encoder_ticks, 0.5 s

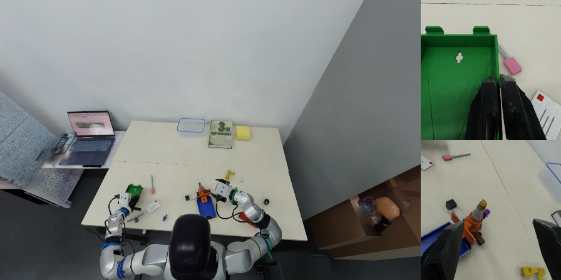R joints -41 -58 5 -40 45 57 33, 293 -60 216, 50 74 -45, 86 -38 34, 60. L joints 12 66 14 12 -60 16 -30, 290 364 82, 85 -18 -49, -16 -98 7, 2. Camera -48 -63 1021, 62 3 -79, 2 -100 -2
1582,1384,2101,1588,2562,2700,2427,60,2185,2804,2213,2182,1370,2233,1703,2

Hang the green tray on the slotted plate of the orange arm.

1642,1363,2133,1528,2445,2599,2398,58,2198,2864,2269,2072,1283,2307,1682,0
